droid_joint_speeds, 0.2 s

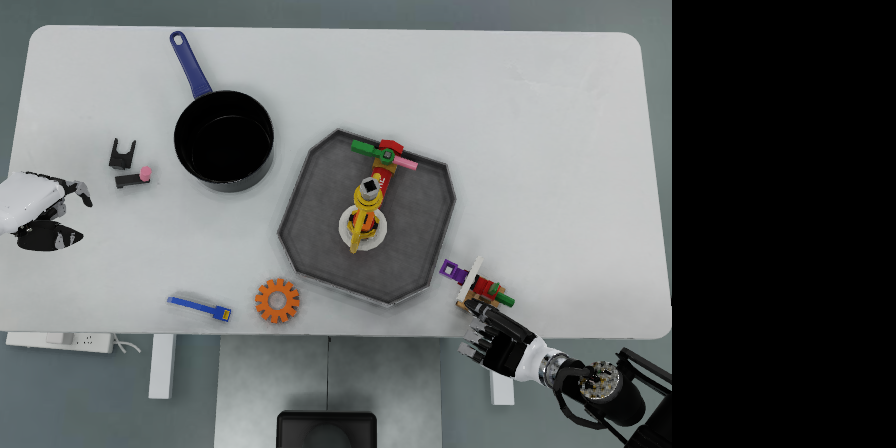R joints 26 -73 17 116 54 -15 -8, 293 -214 45, 84 54 -6, -2 -9 -100, 16, tips -54 119 196, -56 173 188, -64 128 153, -84 130 144, -104 131 134. L joints -30 74 -48 -82 88 -25 -23, 394 372 138, -10 -64 -77, 98 -18 2, 40, tips 39 121 193, 43 186 194, 56 131 159, 76 135 150, 96 137 141. Camera 181 -6 993, 24 0 -97, 2 -100 0

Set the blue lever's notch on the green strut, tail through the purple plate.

[-0.16, -0.43, -0.09, 0.13, -0.31, 0.40, -0.08, 0.79, 0.000, 0.000, 0.000, 0.000, 0.000, 0.000, 0.000, 0.000, 0.000, 0.000, 0.000, 0.000, 0.000, 0.000, 0.000, 0.58, 0.08, 0.16, -0.68, -0.12, 0.75, 0.41, 0.64, 0.000, 0.000, 0.000, 0.002, -0.006, 0.002, 0.000, 0.000, 0.000, 0.000, 0.000, 0.000, 0.000, 0.000, 0.000]
